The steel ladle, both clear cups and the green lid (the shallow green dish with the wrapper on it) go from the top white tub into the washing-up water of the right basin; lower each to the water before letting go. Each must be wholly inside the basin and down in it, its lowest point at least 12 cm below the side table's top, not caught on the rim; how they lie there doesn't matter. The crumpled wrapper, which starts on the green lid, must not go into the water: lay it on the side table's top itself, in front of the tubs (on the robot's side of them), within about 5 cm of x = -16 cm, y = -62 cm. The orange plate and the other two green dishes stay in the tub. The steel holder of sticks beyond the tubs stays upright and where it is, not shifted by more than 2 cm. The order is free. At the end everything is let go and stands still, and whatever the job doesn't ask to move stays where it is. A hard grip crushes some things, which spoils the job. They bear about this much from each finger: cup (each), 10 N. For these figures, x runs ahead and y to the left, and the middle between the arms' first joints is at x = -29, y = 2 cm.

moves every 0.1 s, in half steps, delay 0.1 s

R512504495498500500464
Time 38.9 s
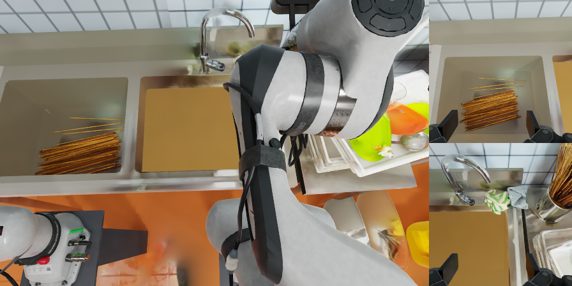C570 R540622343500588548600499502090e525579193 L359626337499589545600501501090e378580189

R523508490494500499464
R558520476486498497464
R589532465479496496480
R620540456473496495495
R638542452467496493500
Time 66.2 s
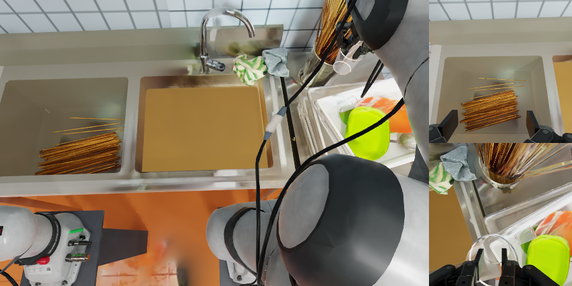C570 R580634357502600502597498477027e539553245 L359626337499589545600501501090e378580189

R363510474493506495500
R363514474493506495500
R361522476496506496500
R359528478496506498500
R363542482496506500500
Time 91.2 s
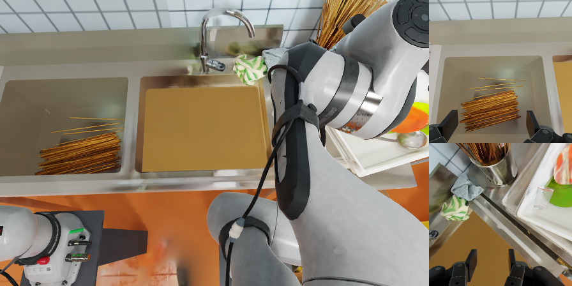C570 R567641339506592538567524430046e519569206 L359626337499589545600501501090e378580189

R638598510507516493500
R629616507505516491500
R613624505503514492500
R603626502501514492500
R583602502499510492500
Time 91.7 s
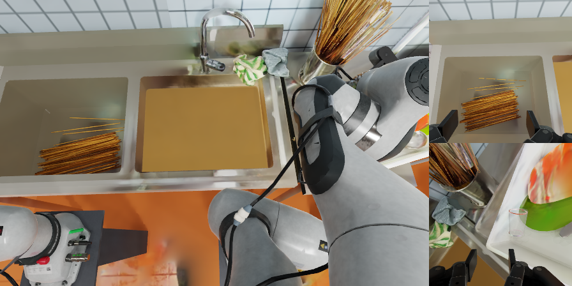C570 R586660339512589545560529425046e521562215 L359626337499589545600501501090e378580189

R568578501497508494500
R553546505497504494500
R539520508
R531506511
R527502509
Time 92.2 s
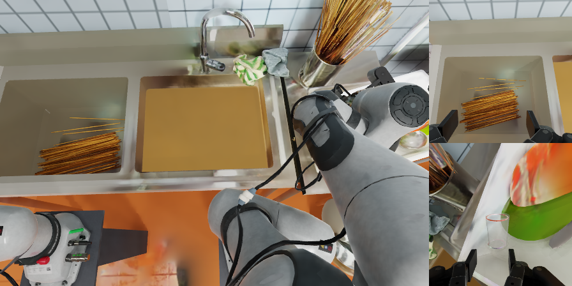C570 R591670338515589544557528423046e526558225 L359626337499589545600501501090e378580189

R527500509
R527502509
R525502508
R523504508
R519502508
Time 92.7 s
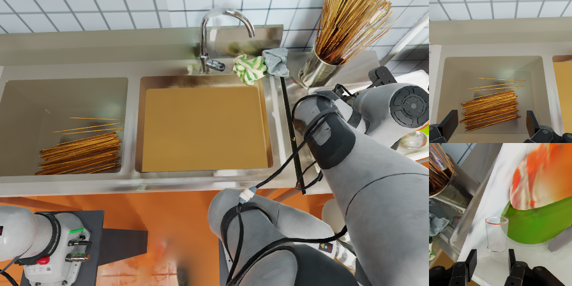C570 R593670338516588544558528424046e527557226 L359626337499589545600501501090e378580189

R513502505
R504500504
hold
R492496501
R492496501
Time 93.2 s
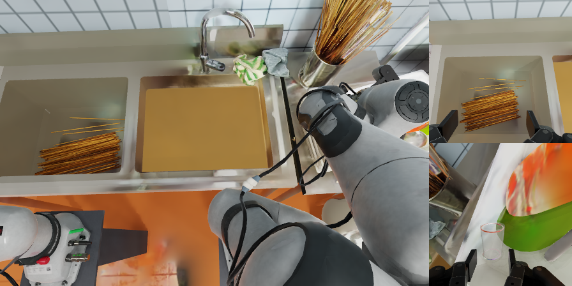C570 R595671339516589543558527423046e528556229 L359626337499589545600501501090e378580189

R492496501
R494496501
R494496499
R494496499
R496496498
R496496498
R496496496
R496496496
R496496496
R496496496
R496498496
R496500496
R496502496
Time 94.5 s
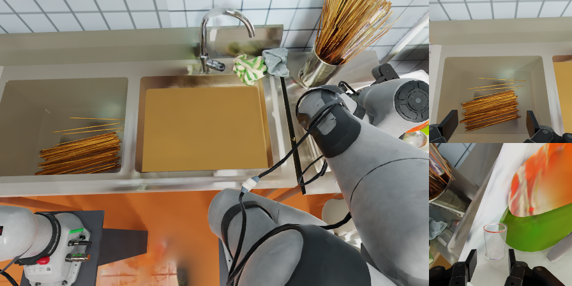C570 R595670340516588544558527423046e528556229 L359626337499589545600501501090e378580189

R498502496
hold
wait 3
R504506500
R504510502498502502500
R507514505
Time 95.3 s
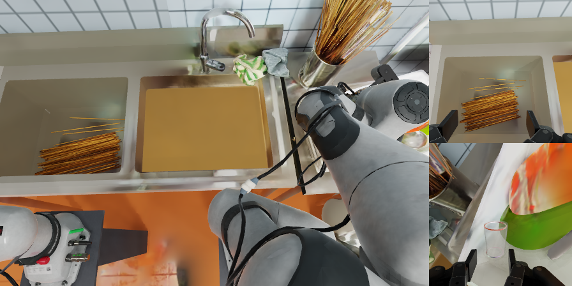C570 R594670339516588544558527423046e528556228 L359626337499589545600501501090e378580189

R509518507496504502500
R511524511
R511528513496504500500
R514534515
R514536519
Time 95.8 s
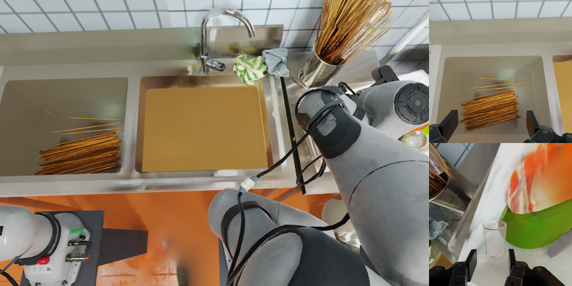C570 R594671339516588544556528422046e528556229 L359626337499589545600501501090e378580189

R516538520
R516538520
R516532518
R518526516
R518520514496500498488
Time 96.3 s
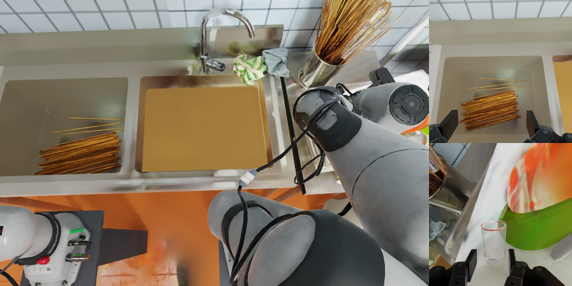C570 R594674340515589544555529422046e531555232 L359626337499589545600501501090e378580189

R518516514496500498488
R518516514496500498488
R518514514
R518516514
R515516511
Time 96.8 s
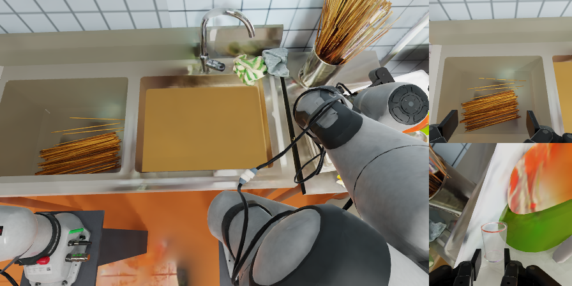C570 R595674341516588544555529422034e532555234 L359626337499589545600501501090e378580189

R511516505
R506512499
R502506498
R498498496
R496496496
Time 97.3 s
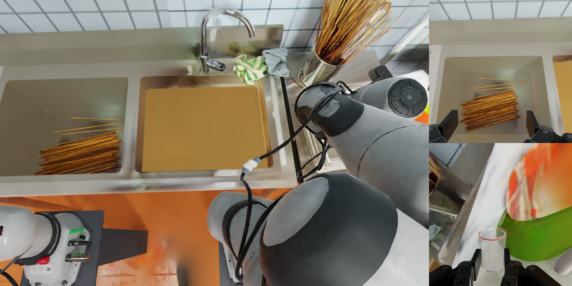C570 R597677343516590541555526421034e534554239 L359626337499589545600501501090e378580189

R496498496
R496500498
R498504500
R498506500
R498508502
R500510502
R500512504
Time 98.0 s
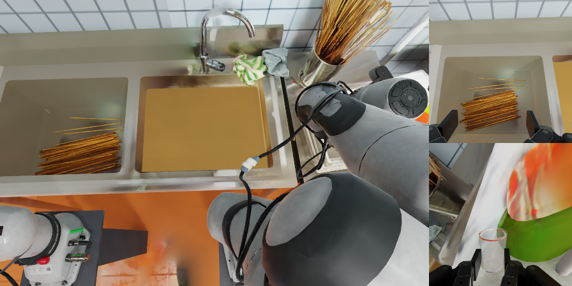C570 R597677343516589542555527421034e534554239 L359626337499589545600501501090e378580189

R500512504
R500512504
R498514504
R498514504
R499516506
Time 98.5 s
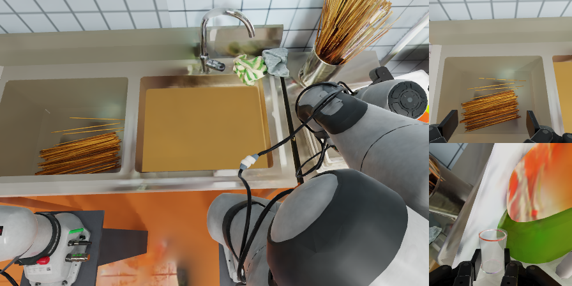C570 R597677343516589543555528421034e535554239 L359626337499589545600501501090e378580189

R499516506
R499518506
R500500500500500500500
hold
hold
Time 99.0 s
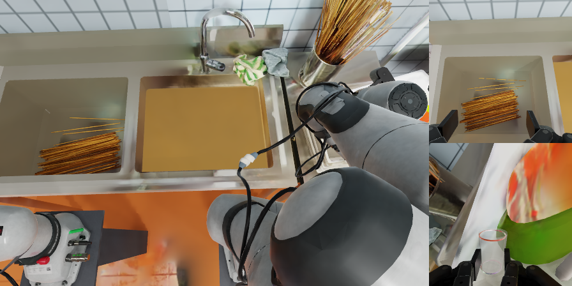C570 R598677343516589543555528421034e535554239 L359626337499589545600501501090e378580189

hold
R498492496
R497482494
R495464490
R490446485
R488426481
R483408476
R481408472
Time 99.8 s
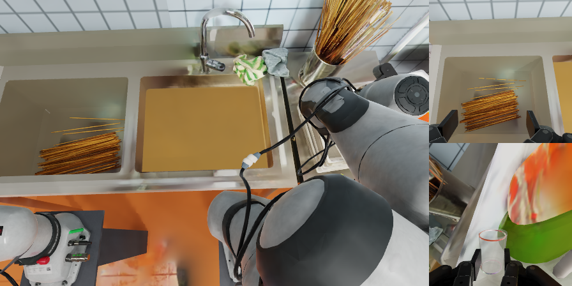C570 R598672343515589542555527421034e532554236 L359626337499589545600501501090e378580189

R481416470
R485440471
R488462477
R492480479
R492490481
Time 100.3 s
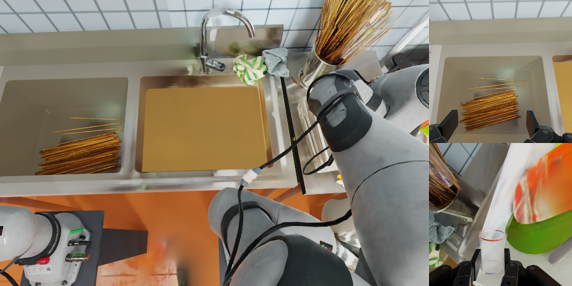C570 R597662342515588544556530422034e526557227 L359626337499589545600501501090e378580189

R492494481
R492494481
R492492483
R493492487
R493494491
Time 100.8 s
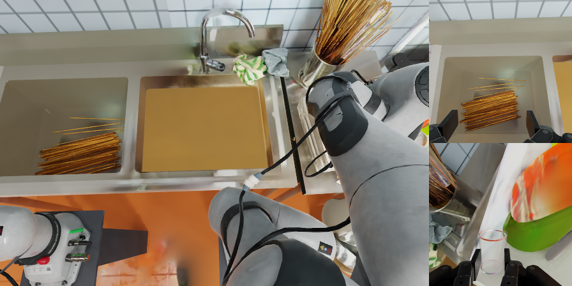C570 R596662340516589542555528421034e525557226 L359626337499589545600501501090e378580189

R493496495
R496500498
hold
R502504502
R504502504
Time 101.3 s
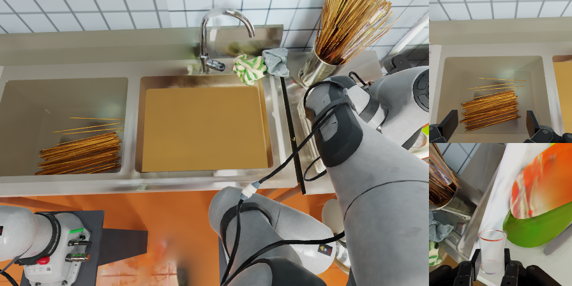C570 R595661339516589543555528421034e523558223 L359626337499589545600501501090e378580189

R504502504
R504502504
R504502504
R504502504
R504502504
R504502504
R504502504
R504502504
R504502504
R504502504
R504502504
R494494505
R486484505498500500500
R457458508492502501500
R431436509488502501500
R401422512486502501500
R380414510486502501500
R366432510486502501500
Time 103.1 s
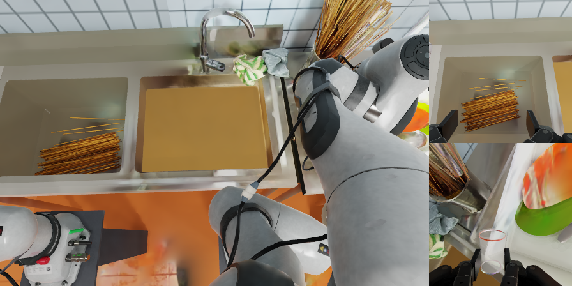C570 R583654344515593535554522419034e519559223 L359626337499589545600501501090e378580189

R356452511486502501500
R351482517486502503500
R350506523484502506500
R352528527485502508500
R355544533485502510500
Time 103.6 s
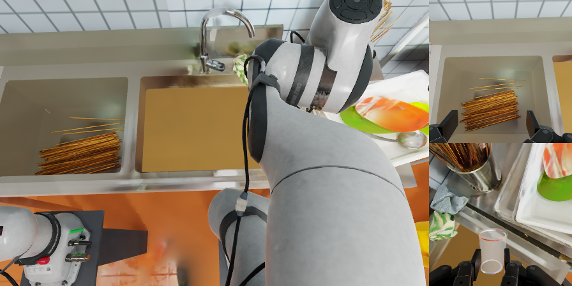C570 R557651348518595524553511416034e514560222 L359626337499589545600501501090e378580189

R363566538483504512500
R371582539481504514500
R385602538479504514500
R395616539479504514500
R413630535479504514500
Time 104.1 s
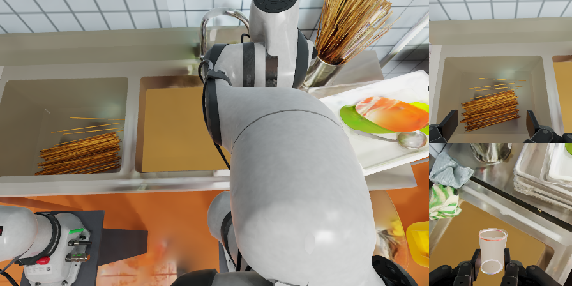C570 R535665353517598513552502414034e516556235 L359626337499589545600501501090e378580189

R427640532479506514500
R448648523479506512500
R468652519479506510500
R487652515481504508500
R497654514481504506500
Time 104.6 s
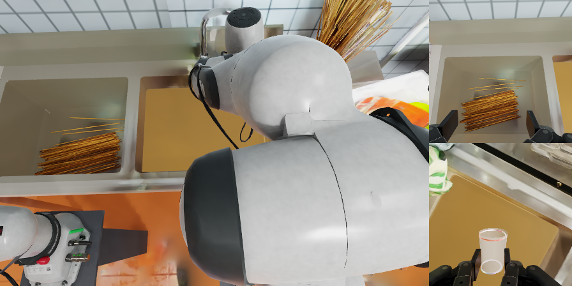C570 R524692355512599500550494413034e523554263 L359626337499589545600501501090e378580189

R503654512482504506500
R503656512482504506500
R503654512482504506500
R505652512482504506500
R505636512488504503500
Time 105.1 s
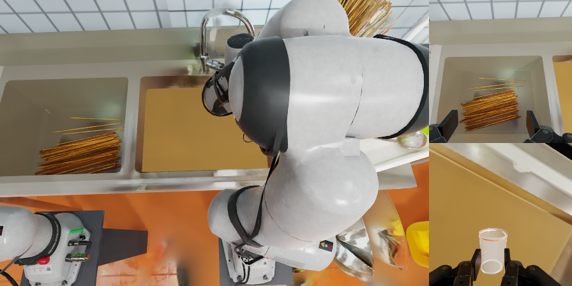C570 R524720355509599488549485414034e532563292 L359626337499589545600501501090e378580189

R503624512492502501500
R503610510
R503600508
R505578508
R507560507
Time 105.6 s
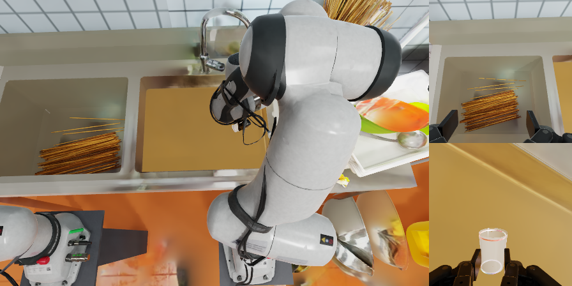C570 R523742356508598484548482414034e536576311 L359626337499589545600501501090e378580189

R509532507
R511510507
R511496507
R513490505
R512490503
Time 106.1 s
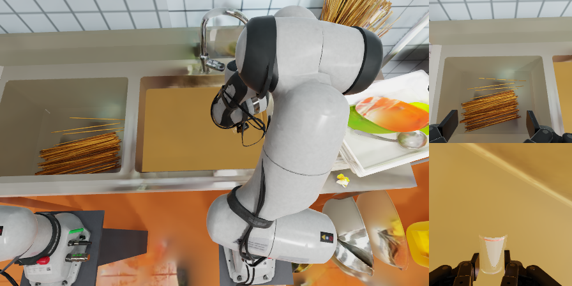C570 R523747356508598483548482414034e536581316 L359626337499589545600501501090e378580189

R512490503
R510490501
R506490499
R504490500
R502490498
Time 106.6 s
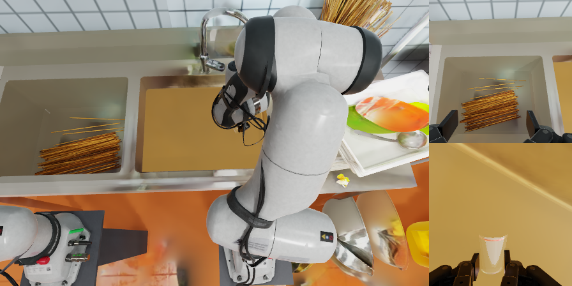C570 R524747357509598484548482414034e535581316 L359626337499589545600501501090e378580189

R502490498
R502492496
R501494494
R501496490
R501498490
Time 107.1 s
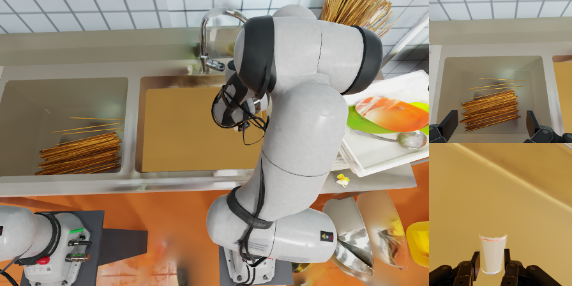C570 R524746358509598485548483414034e535581315 L359626337499589545600501501090e378580189

R501498492
R500498496
hold
hold
hold
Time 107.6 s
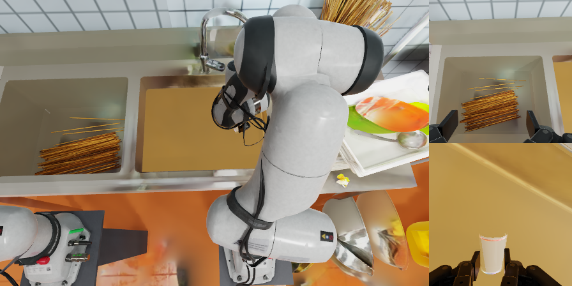C570 R524746357509598485548482414034e535580315 L359626337499589545600501501090e378580189

hold
R502502502500500500512
R504502502500500500512
R504488502500500500512
R504474502
R502436502
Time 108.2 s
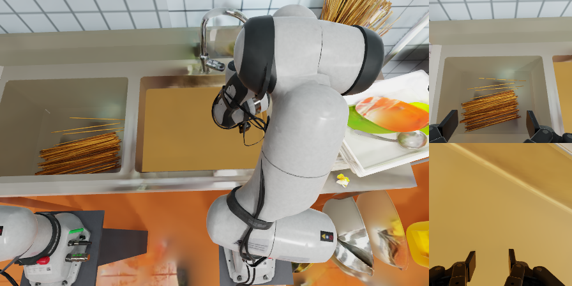C570 R525745357509598485548482414046e535578312 L359626337499589545600501501090e378580189

R502400498
R499364490498504502500
R498340482498506504500
R499330472500508504500
R501330466500510504500
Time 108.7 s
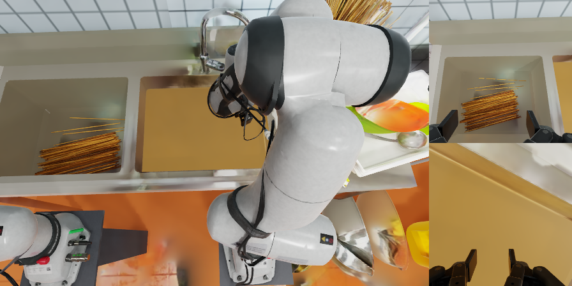C570 R525724358511598485544482412046e533567298 L359626337499589545600501501090e378580189

R500334460502510504500
R498338460502512504500
R496340464503512506500
R495342468503512506500
R491342473505510506500
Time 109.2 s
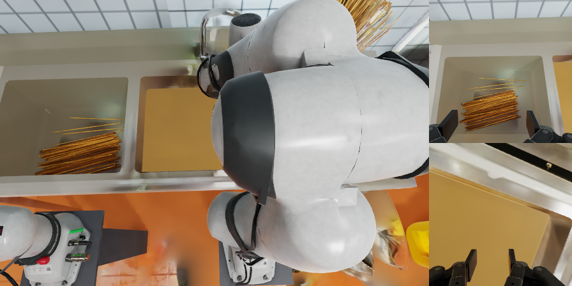C570 R527694351511598484535481408046e525555269 L359626337499589545600501501090e378580189

R487344475505510508500
R483344476505510508500
R482342478505508510500
R486340483505510510500
R491336489505510512500
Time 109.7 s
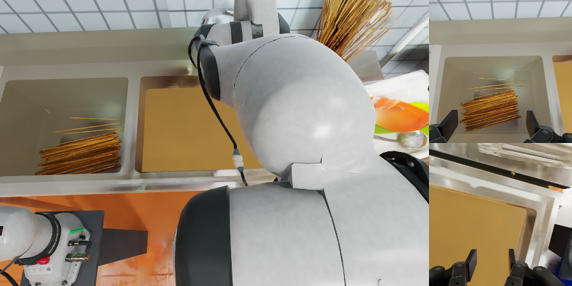C570 R529666344513598484525481405046e519554244 L359626337499589545600501501090e378580189

R503338492505512512500
R511342493505514514500
R532352495505514514484
R550360495505514512484
R576378498505514510484
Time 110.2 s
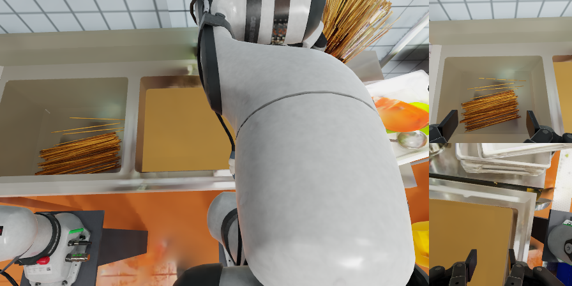C570 R535638338510598486514484402033e516556230 L359626337499589545600501501090e378580189

R598392498503510508500
R625414499503508506500
R639432502502506504500
R649456503502506504500
R651474503500508502500
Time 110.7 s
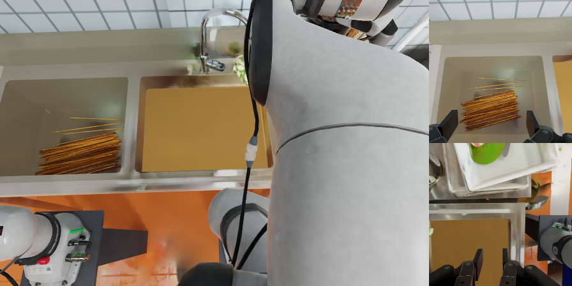C570 R557623333506599488502488401030e516557228 L359626337499589545600501501090e378580189

R649506505498508502500
R648532511498510502500
R636568516498510502500
R626596517500508500500
R606624513500508500500
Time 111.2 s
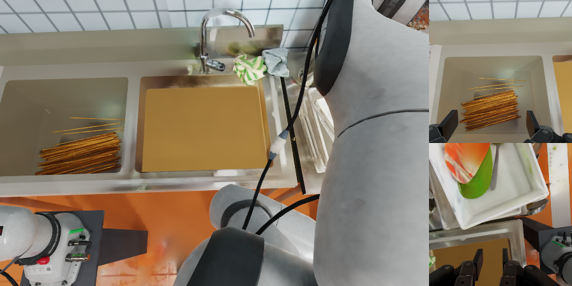C570 R582629328505599489489489401030e519556233 L359626337499589545600501501090e378580189

R587640507500506500500
R573648503500506500500
R564650501500506500500
R561642502500508498500
R559636502500508498500
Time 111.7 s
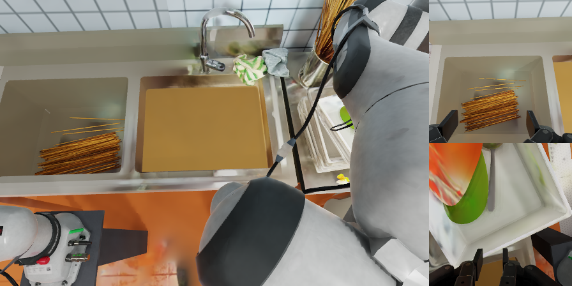C570 R593656326503599490482490402030e523554240 L359626337499589545600501501090e378580189

R553606505500506498500
R545580507498506498500
R537544512
R532522517
R530508517
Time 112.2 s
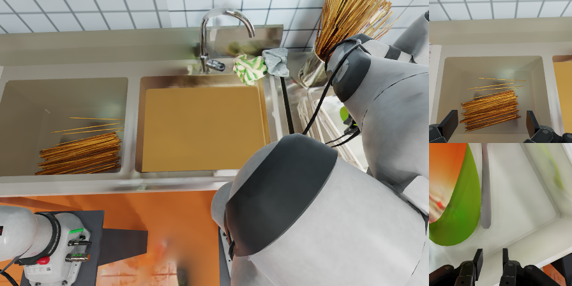C570 R596670324502599489478490403030e527553247 L359626337499589545600501501090e378580189

R528504517
R528504517
R528504517
R526504515
R521504512
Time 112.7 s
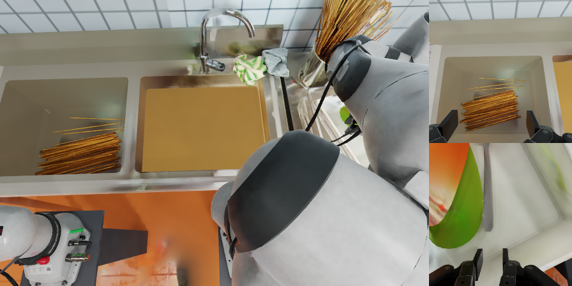C570 R598671325504599490477491403030e528552248 L359626337499589545600501501090e378580189

R515502511
R507502507
R500500504
hold
R496496496
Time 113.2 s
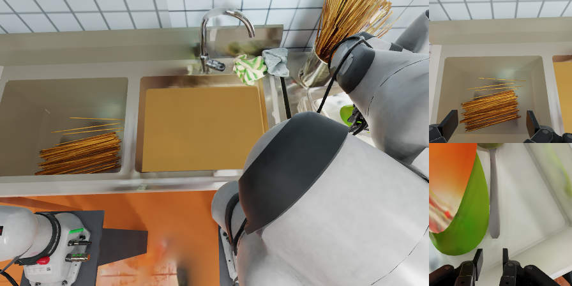C570 R600672327504599488478489403030e530552251 L359626337499589545600501501090e378580189

R496494496
R497496494
R496496496
R496496496
R496496496
R496496496
R496496496
R496496496
R496496496
R496496496
R496496496
R496496496
R496498496
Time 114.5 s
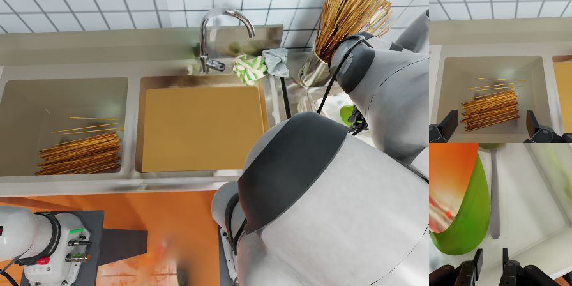C570 R601671327504599489478490403030e530552251 L359626337499589545600501501090e378580189

R493500495
R495502494
R496502496
R496502498
hold
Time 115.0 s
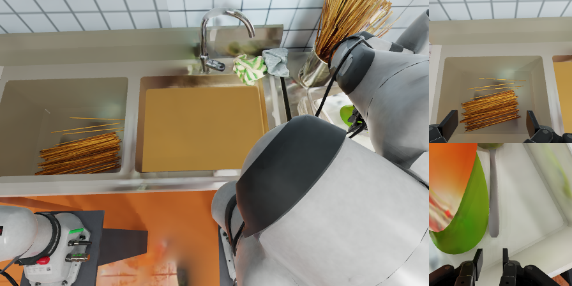C570 R600671326504599488478490403030e529552250 L359626337499589545600501501090e378580189

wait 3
R500508496
R499514492502498500500
R501526488
R503530488
R505528491
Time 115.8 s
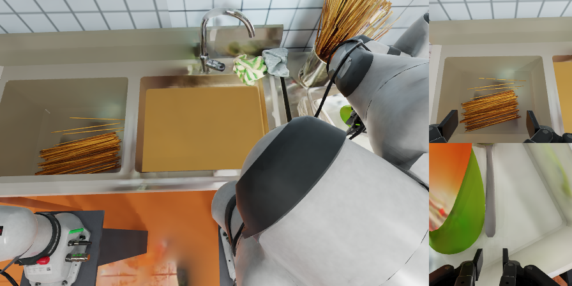C570 R599673324503599488479489403030e529552250 L359626337499589545600501501090e378580189

R506526495
R508524499
R510524501
R512522501
R512524501
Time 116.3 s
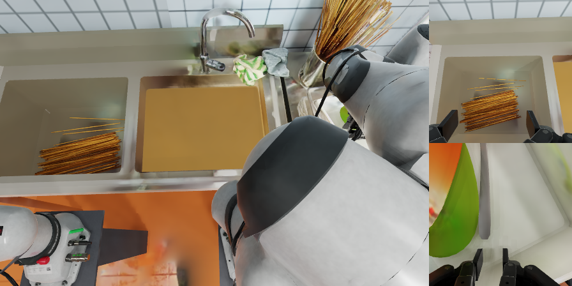C570 R598677323503599489479490403030e530552250 L359626337499589545600501501090e378580189

R514526503
R514524503
R515522505
R517518504
R517516506
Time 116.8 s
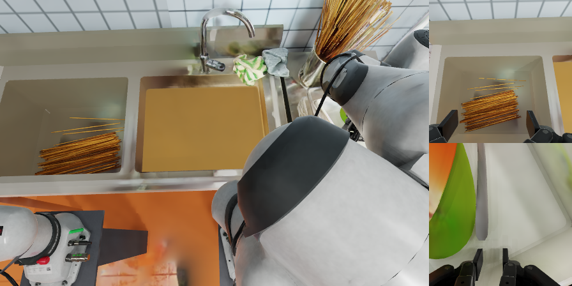C570 R598678323503599490479491403030e530552250 L359626337499589545600501501090e378580189

R517514506
R517514506
R517514504
R512514503
R508510503
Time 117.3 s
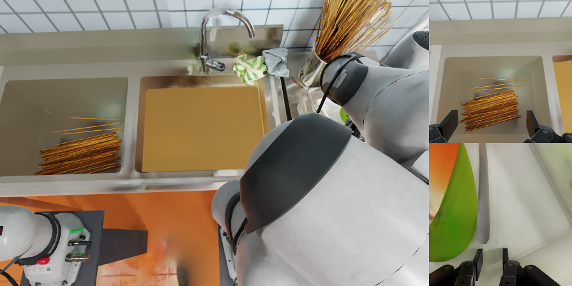C570 R599680323504599490479491403030e530552251 L359626337499589545600501501090e378580189

R506502503
R505496506
R500500500
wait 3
R504496502
R508494503
R514492503
R520492502
R524492500
R526492497
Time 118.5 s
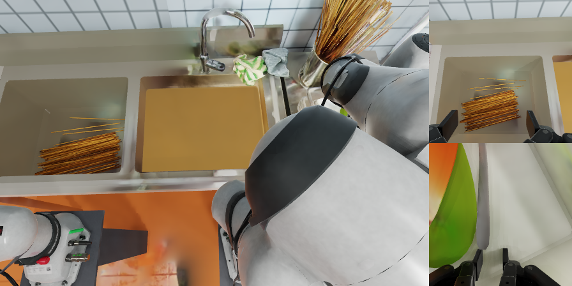C570 R601680322504599490479491403030e531552252 L359626337499589545600501501090e378580189

R526492495
R523490494
R518492496
R518492496
R518492496
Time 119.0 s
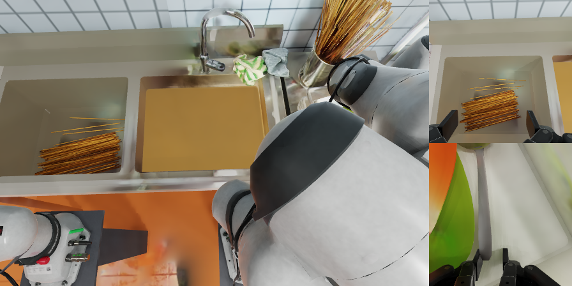C570 R604680321504599490479491403030e532552253 L359626337499589545600501501090e378580189

R516492496
R518492496
R519492494
R516492496
R512492499
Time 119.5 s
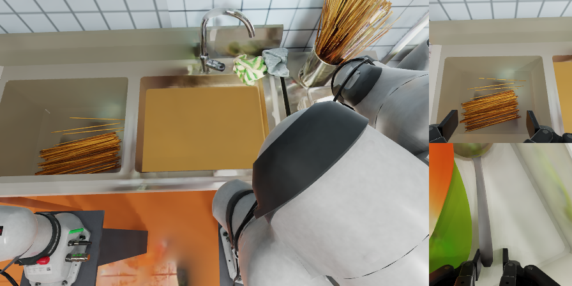C570 R606680319504599490479491403030e532552253 L359626337499589545600501501090e378580189

R508494501498500500470
R506494503498500500470
R504494504498500502470
R502494502498500502482
R500494502498500502482
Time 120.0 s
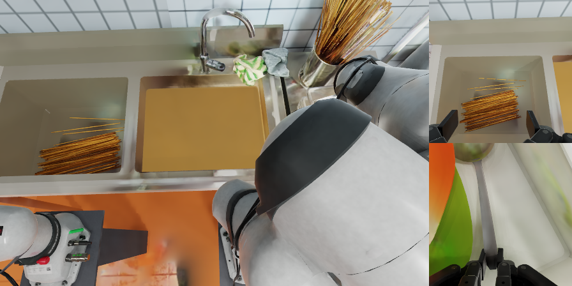C570 R607680319505599489479490403018e533552253 L359626337499589545600501501090e378580189

R498496500500500502482
R496496500
R494498501
R494498501
R496498500
R496498502
R496498502
R496498502
R496498502
R496498502
R494498503
R494498503
R494498503
R496498502
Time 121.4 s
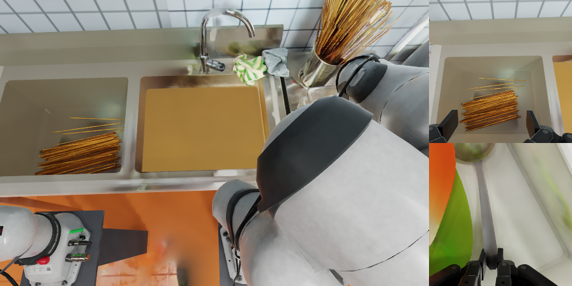C570 R608679319504599489479490403018e533552253 L359626337499589545600501501090e378580189

R496498502
R496498500
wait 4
R488492497500500502490
R478486496501500506490
R461478492503502512490
R451470491503502514490
